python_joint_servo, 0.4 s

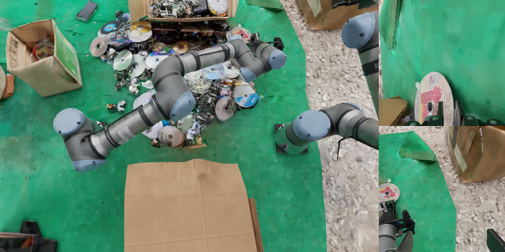R joints -73 -53 -111 -78 81 16, 370 -543 437, 48 -1 -88, -2 -100 0, 88. L joints -151 -166 -30 -56 139 23, 518 -310 34, 75 19 -63, -61 -15 -78, 18. Camera -300 -13 1125, 30 1 -95, 2 -100 -1
right.servo_j([-1.268, -0.927, -1.945, -1.364, 1.417, 0.275])
right.gripper.move(0.088)
left.servo_j([-2.634, -2.898, -0.521, -0.982, 2.425, 0.402])
left.gripper.move(0.018)

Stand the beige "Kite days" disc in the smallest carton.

left.servo_j([-2.617, -2.923, -0.497, -0.964, 2.419, 0.422])
